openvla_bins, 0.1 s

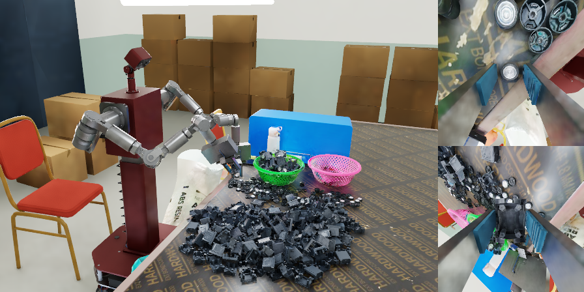R 69 104 1823, 54 71 45, -83 37 42, 40. L 94 150 2060, 4 95 31, -97 11 -21, 36. Camera 863, 0 -94 -34

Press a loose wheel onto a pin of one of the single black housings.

128 128 128 128 128 128 0 128 128 128 128 128 128 0
